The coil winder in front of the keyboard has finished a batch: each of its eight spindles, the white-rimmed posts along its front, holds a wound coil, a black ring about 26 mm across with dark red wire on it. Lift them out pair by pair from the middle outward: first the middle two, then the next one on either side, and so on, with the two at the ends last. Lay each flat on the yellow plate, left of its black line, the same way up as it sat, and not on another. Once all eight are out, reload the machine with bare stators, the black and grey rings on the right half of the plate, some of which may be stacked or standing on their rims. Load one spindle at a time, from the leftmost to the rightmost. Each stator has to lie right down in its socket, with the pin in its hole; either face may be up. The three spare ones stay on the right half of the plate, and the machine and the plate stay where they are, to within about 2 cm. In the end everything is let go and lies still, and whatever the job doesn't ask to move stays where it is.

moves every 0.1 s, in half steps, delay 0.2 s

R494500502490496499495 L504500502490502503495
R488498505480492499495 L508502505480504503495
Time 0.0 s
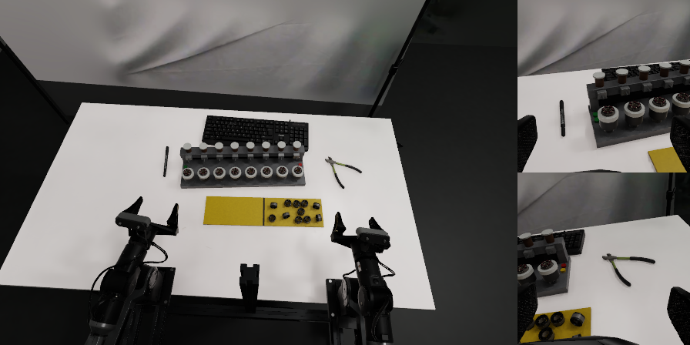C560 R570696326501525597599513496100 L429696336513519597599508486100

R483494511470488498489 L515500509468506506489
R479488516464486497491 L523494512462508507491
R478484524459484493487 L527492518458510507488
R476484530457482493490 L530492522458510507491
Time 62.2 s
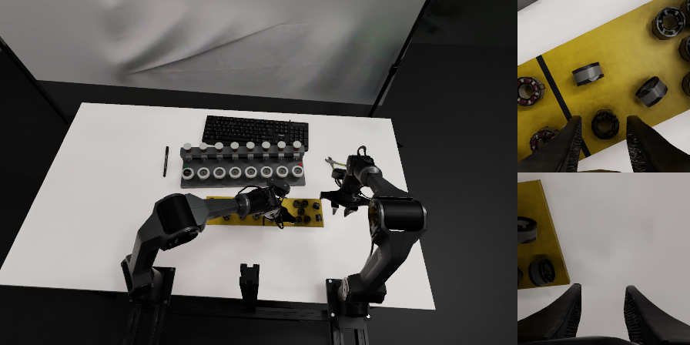C560 R569729341493598483599504485033 L514734340508596526588505454033

L506494498
L506494496
L504494498
L502496498
hold
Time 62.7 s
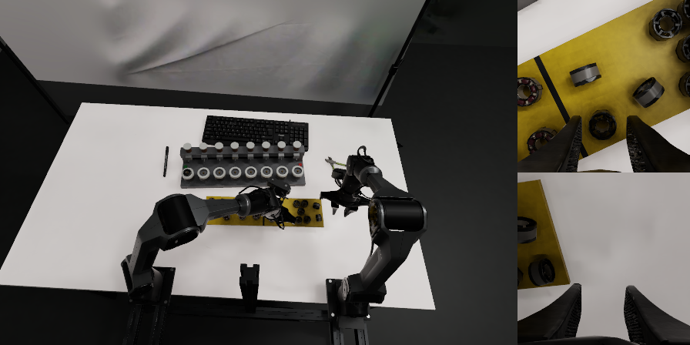C560 R569729341493598483599504485033 L515733340508596527589505454033

hold
hold
L500508500500500500505
L502518500498500502505
L498530498496500504500
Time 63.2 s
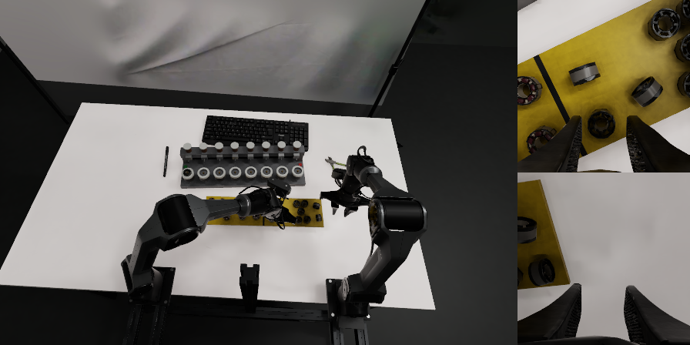C560 R569729341493598483599504485033 L515733340508596527589505454035

L496540496496502506500
L494542494497502508500
L494542494497502508500
L500528498498502502500
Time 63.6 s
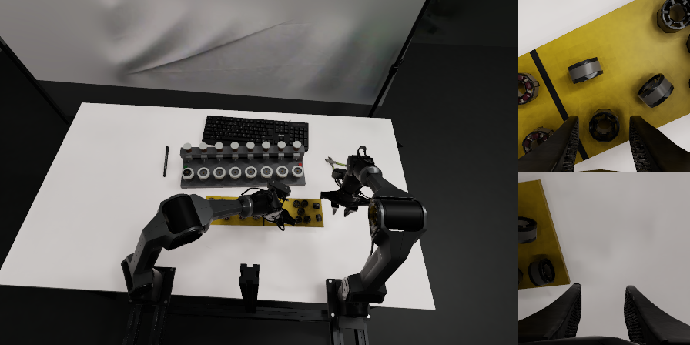C560 R569729341493598483599504485033 L514738339504597525588508454037

L504514502
L508502503
L508500503502500496500
L506500504
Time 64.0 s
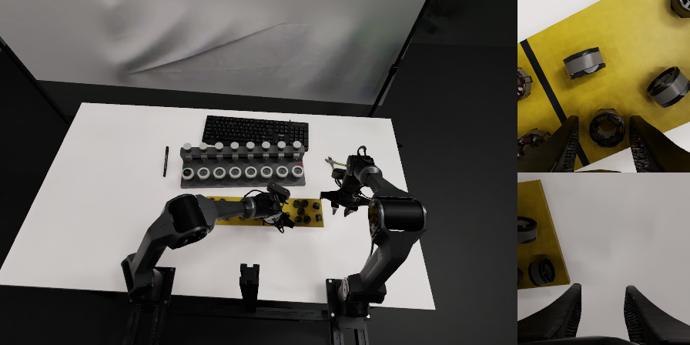C560 R569729341493598483599504485033 L513742339502597524588510454037

L506500502
L506500502500500496474
L504500502500500496474
L504498502500502496486
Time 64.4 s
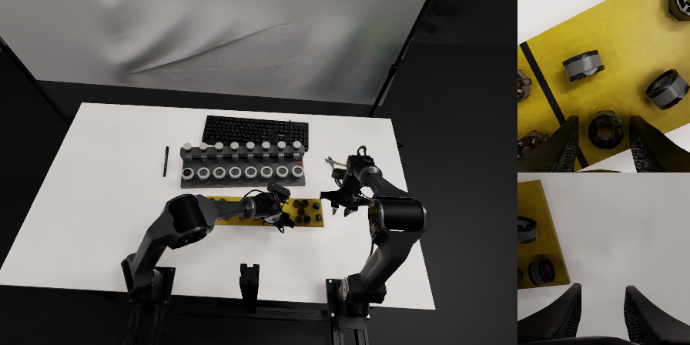C560 R569729341493598483599504485033 L514741339502597524588509454026

L502496500500500498488
L496476502500500500488
L494456504500498500488
L471446518
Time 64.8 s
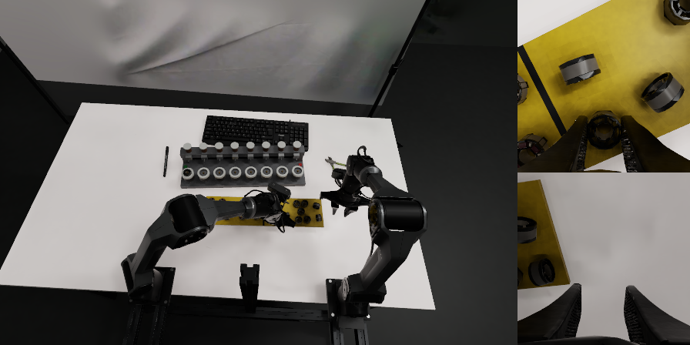C560 R569729341493598483599504485033 L514741339504597525588508454025

L450444532
L452460529
R486500501500496500500 L442472530
R474500502500490500500 L434478533498498502490
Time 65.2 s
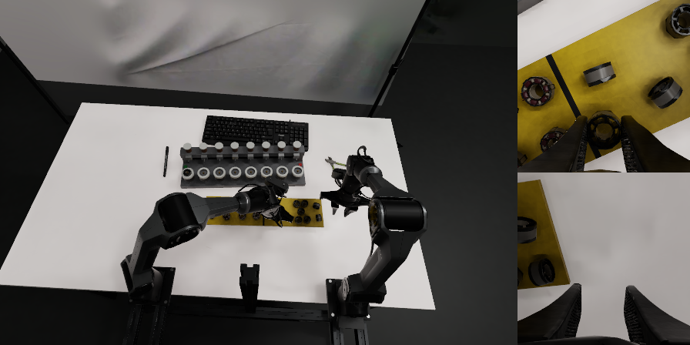C560 R569729341493598483599504485033 L510733344505597526589508454025

R466502500500488500500 L428476533
R456502501500484500500 L425474541498496500490
R452504503500482500500 L425472541
R450504504500482500500 L427472539
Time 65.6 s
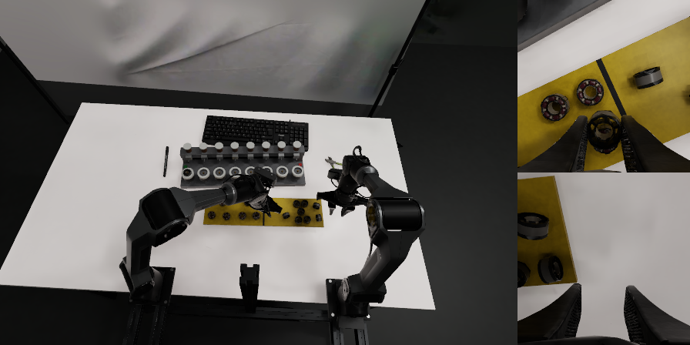C560 R565729341494598483600504491033 L500729349504597525589508455025

R446504506500482500500 L427472539
R442506506500480500500 L427472539500500498490
R440508506500480502500 L426474537
R438508504498480502500 L424478537498498500490
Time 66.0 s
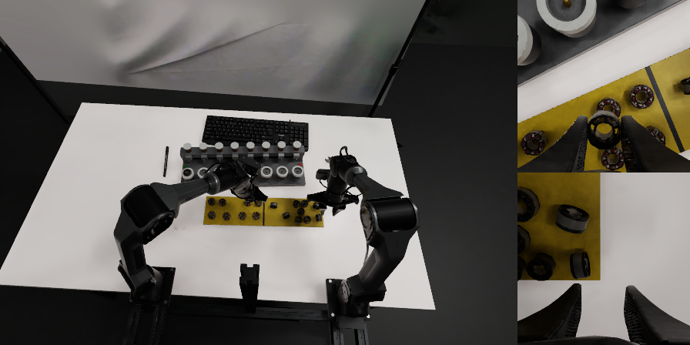C560 R557730342497598483600504502033 L488724357505597525590507456025

R438508504498478500500 L424480537
R438508504498480500500 L424482535
R438508502498480500500 L422488536498498500490
R438508500498480500500 L422494536
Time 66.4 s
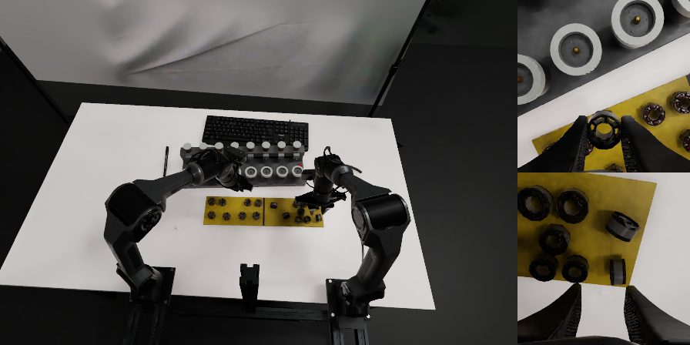C560 R548730343499599483599504515033 L477721364505597526590507458025

R440506498496480500500 L424498535
R444508496496480500500 L428500535
R450508496496482500500 L436500531
R456508495496484500500 L446500526498500498490
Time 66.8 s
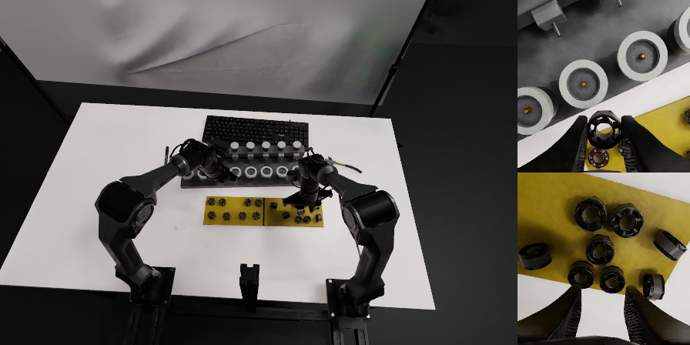C560 R539731344501599484596504526033 L464720371504597525591507459025

R462508495496488500500 L456502523
R474506496496490500500 L469502516
R476508496496490500500 L477506514
R474508494496490500500 L483508511
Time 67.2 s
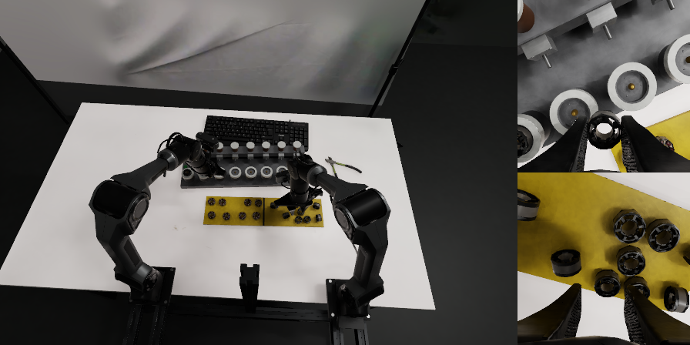C560 R533732344502599484594504533033 L456721376505597525591506459025

R474508494496490500500 L485508509
R475508494496490500500 L487508509
R478508496496490498500 L489506511
R478508496496492498500 L489508511
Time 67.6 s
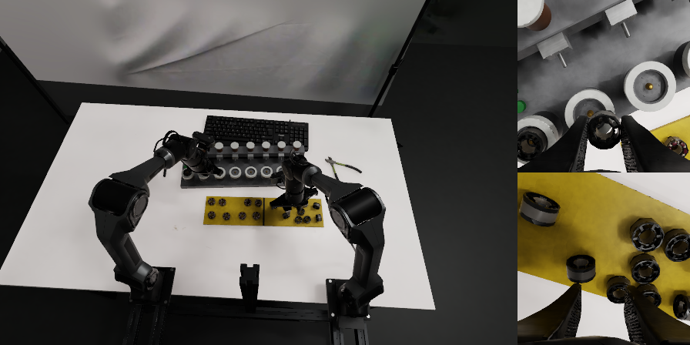C560 R529733344502599484593504537033 L453722377505597524591506459025

R478508496496492500500 L489508511
R486506495496492500500 L491506511
R492506495496494500500 L494502506
R494504494 L498500504
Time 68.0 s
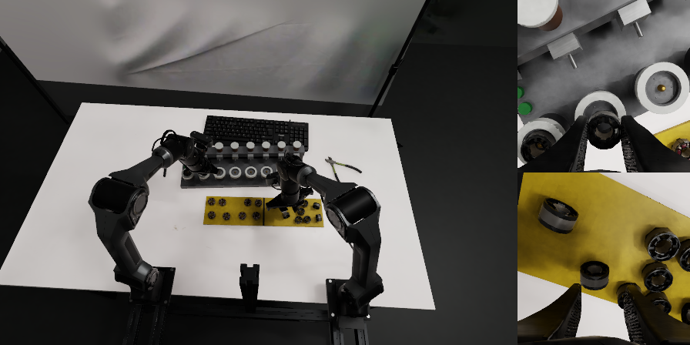C560 R527734344503599484592504540033 L452723378505597524591506458025

R494504494 L500500504
R494504494 L500500504
R495504492 L500500504
R496502494
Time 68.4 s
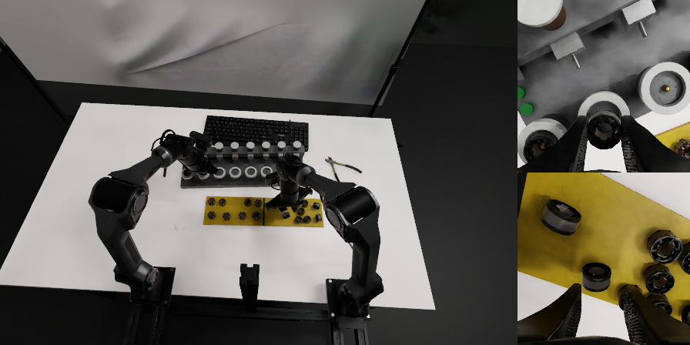C560 R526734344503599484591504541033 L451723378505597524591506458025

R498500496
hold
hold
hold
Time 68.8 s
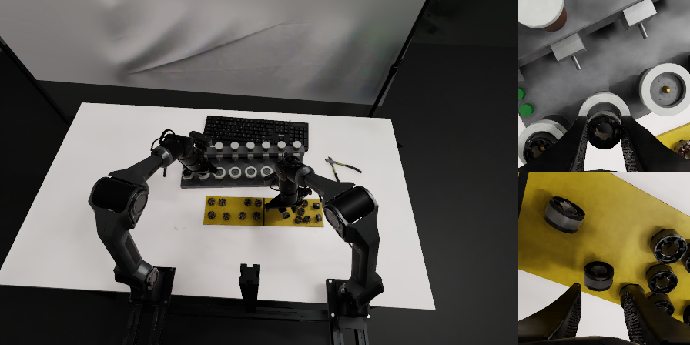C560 R526734343504598482591504542033 L451723378506597524591505459025

hold
L504502500
L508504497
L508508497
L506510498
L506516496496500500490
L504522494
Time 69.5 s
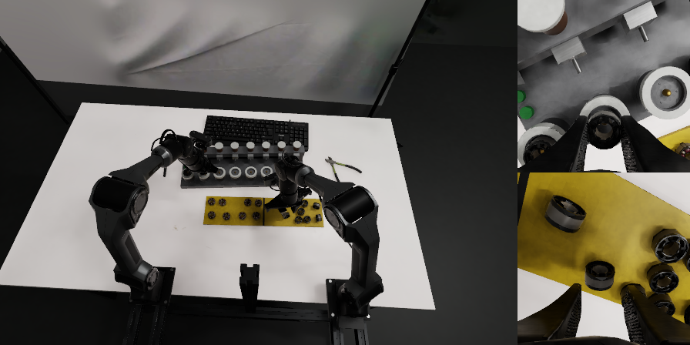C560 R526734343503598482591504542033 L452724379506597525591505459025

L500518494
L498510496496498502490
L496506496498498502514
L498504496498498500509
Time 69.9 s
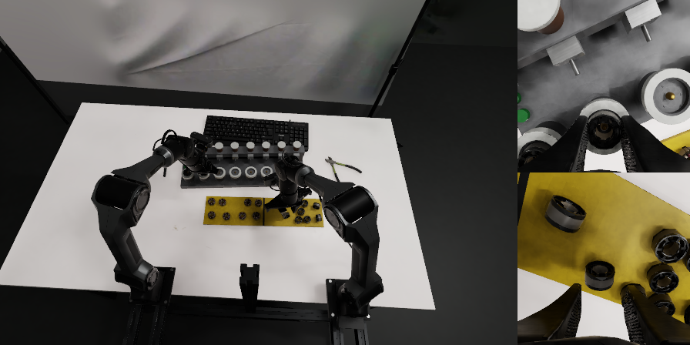C560 R526734343503598482591504542033 L452726379506597523591505459025

L498500496
L498496496
L498478494
L500460494
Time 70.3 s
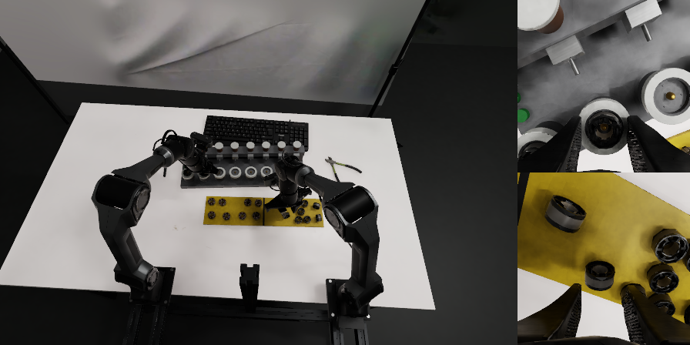C560 R526734343503598482591504542033 L452726379506597523591505459033

L481450487498492502500
L463448481498484502500
L438460472498478502500
L421472465498474502500
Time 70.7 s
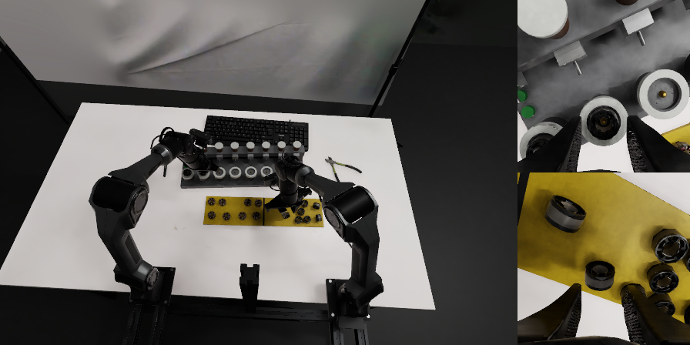C560 R526734343503598482591504542033 L451719379506597524592504462033

L421486463496476502500
L427492463496478502500
L435492464496482502500
L444494468496484502500
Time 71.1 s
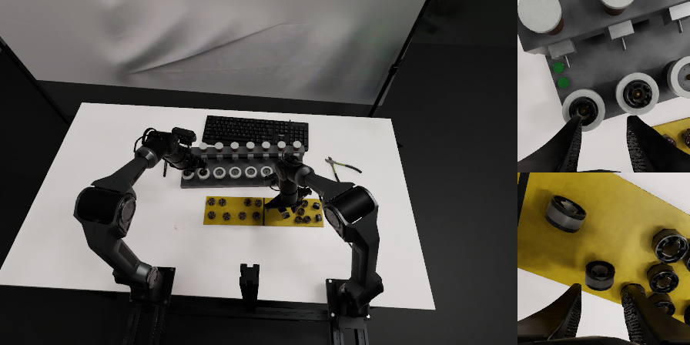C560 R526734343503598482591504542033 L440715375503597525597504474033

L452496471496486502500
L462498475496490502500
L468498476496490502500
L472498478496492502500
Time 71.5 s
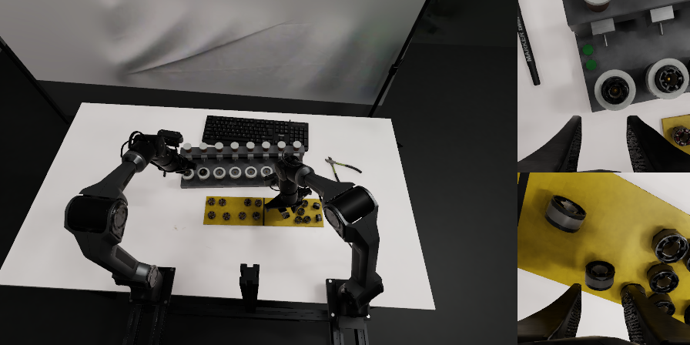C560 R526734343503598482591504542033 L432714373501597526598504482033

L476500478496494502500
L476500478494494502500
L478500477494494502500
L478500477496494502500
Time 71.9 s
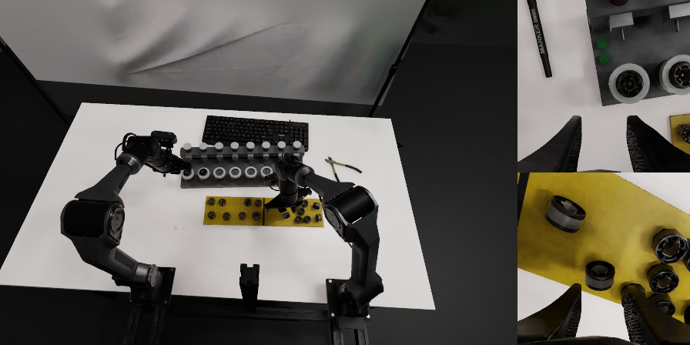C560 R526734343503598482591504542033 L429713372500597526599504486033

L482502479496496502500
L487502483496496502500
L491502487
L493502486
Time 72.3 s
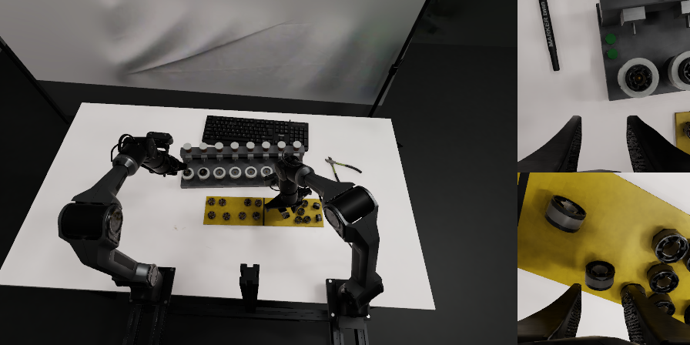C560 R526734343503598482591504542033 L427712371500597525599504488033

L495502486
L495502486
L495502488
L497502492
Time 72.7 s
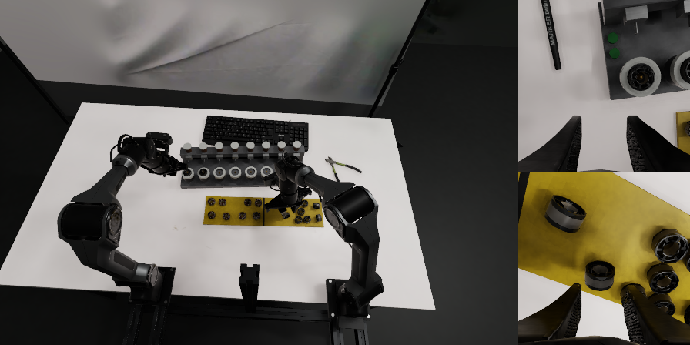C560 R526734343503598482591504542033 L426712370499597525599504489033

L500502496
hold
hold
hold
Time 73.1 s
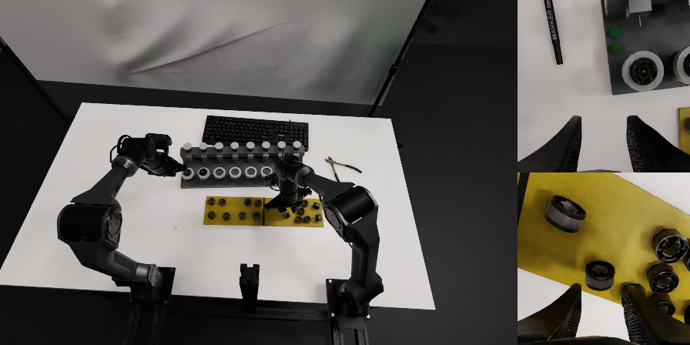C560 R526734343503598482591504542033 L426713369498597524599504489033

R496512498500504498506
R492522497498508498506
R492530499498508498500
R494532502498506498500
R494536506
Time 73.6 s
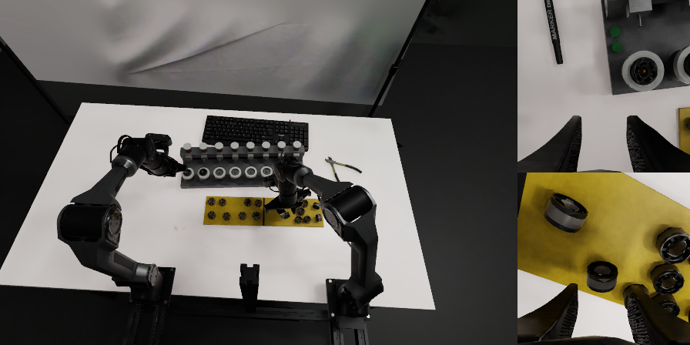C560 R526737342505598480591504540039 L426713369498597524599504489033

R496540506500502498500
R497530508
R499516508
R499506510
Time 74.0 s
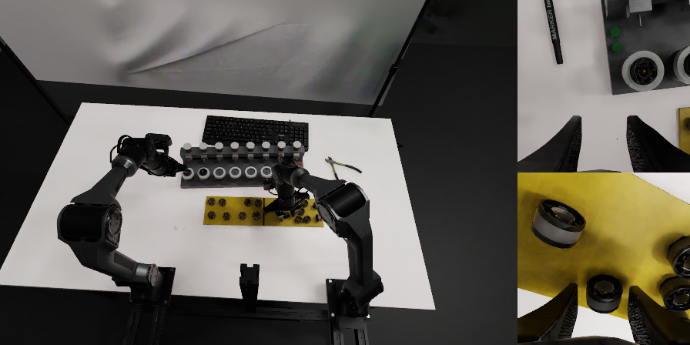C560 R526742342506597478592503540039 L426713369498597524599504489033

R499502510
R499502508
R499502508
R499500508504502502474
R498500506504502502474
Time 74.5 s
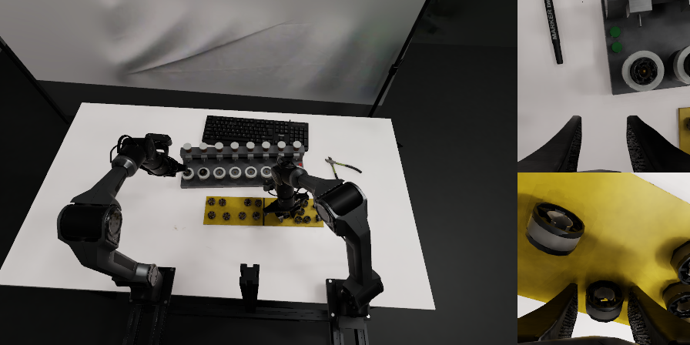C560 R526743342506597478592504540039 L426713369498597524599504489033

R498496504502502502486
R500494502502502502489
R494486498504498502489
R488478499508496503489
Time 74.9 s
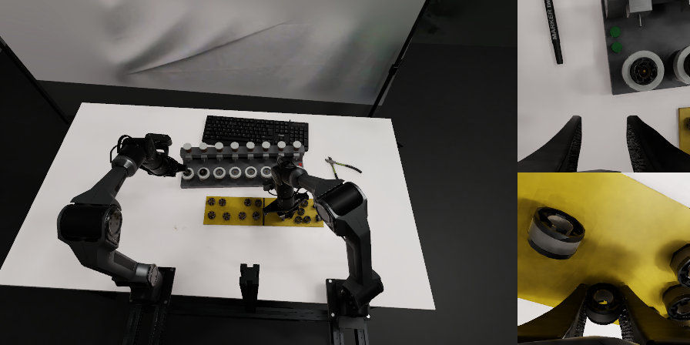C560 R525743342506597478592503539024 L426713369498597524599504489033

R486478497517488509490
R484484495525482514490
R486492497531478518490
R484496501533476518490
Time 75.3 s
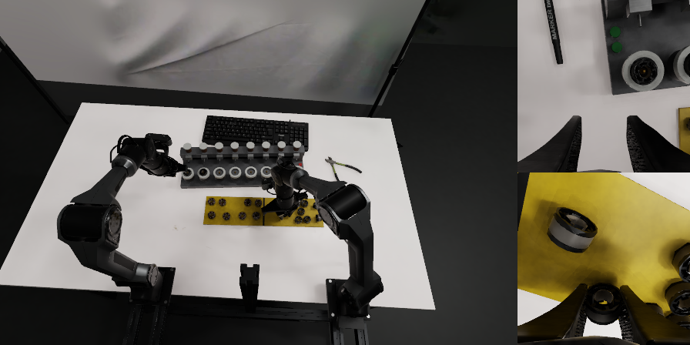C560 R523740342502599486591505542024 L426713369498597524599504489033

R484496503535474518490
R484496503535474518490
R484494503535474518490
R482494505535474518490
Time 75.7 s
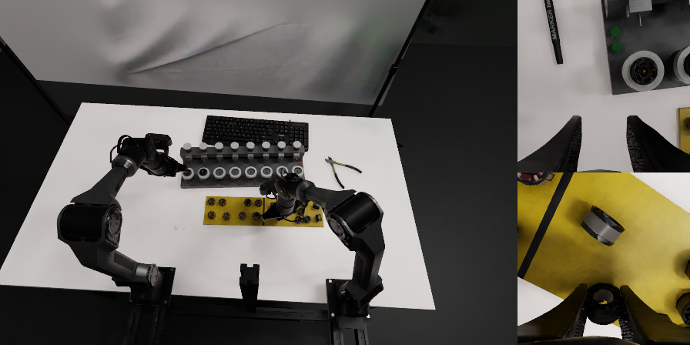C560 R520740342492600504584505553024 L426713369498597524599504489033

R488498505537480519490
R492502505540488523490
R496502506542494525490
R496500506542496527490
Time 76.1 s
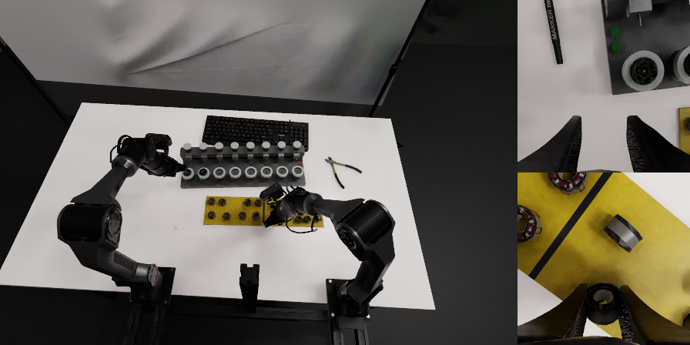C560 R519741342480596521578503562024 L426713369498597524599504489033

R492496507542496531490
R490492505542496529490
R499490512533500518490
R501490512519502509490
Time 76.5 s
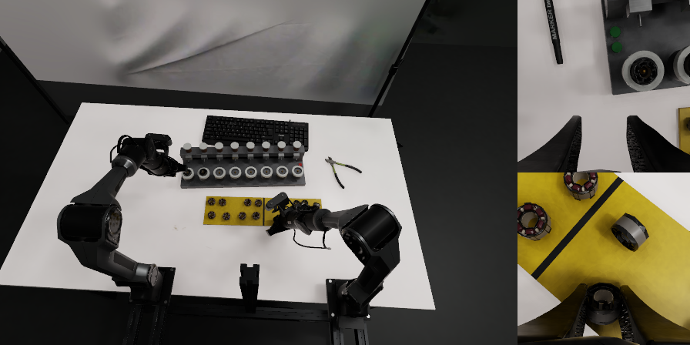C560 R518742341464584540576502565024 L426713369498597524599504489033

R498496506508498503490
hold
R502502498500498500514
R502502496500498498509
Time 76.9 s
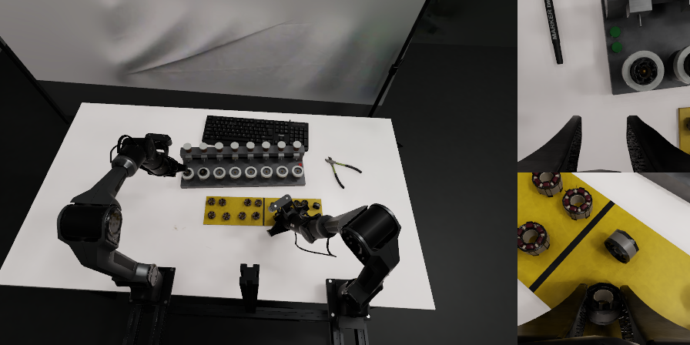C560 R517740343461579547577500564024 L426713369498597524599504489033

R502502496500498498505
R502502498
hold
hold
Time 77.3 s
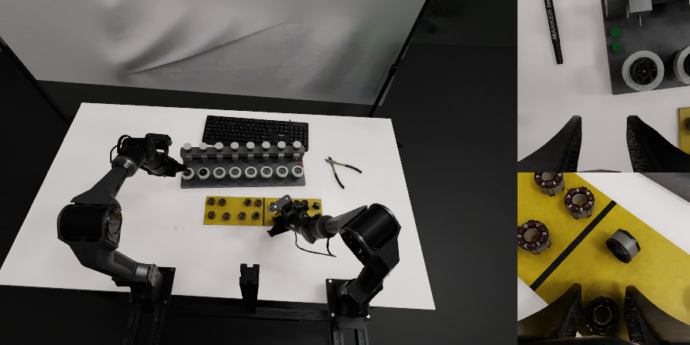C560 R518741343461579546576500564034 L426713369498597524599504489033

hold
hold
R502498498498502498500
R502496498494502496500
R504484498481502487500
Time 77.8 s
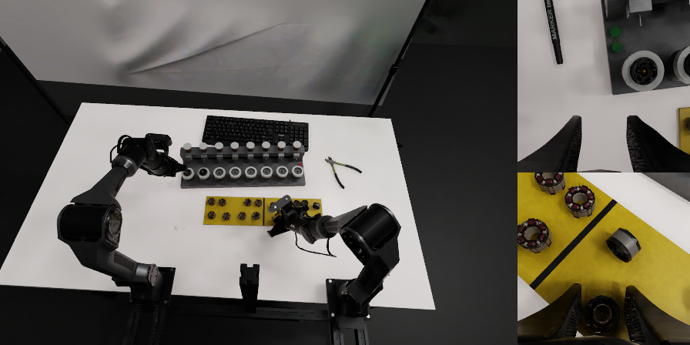C560 R518741343461580546576499565034 L426713369498597524599504489033

R502470498470500478500
R500462496464500474500
R510462495462504471500
R514470495470502474500
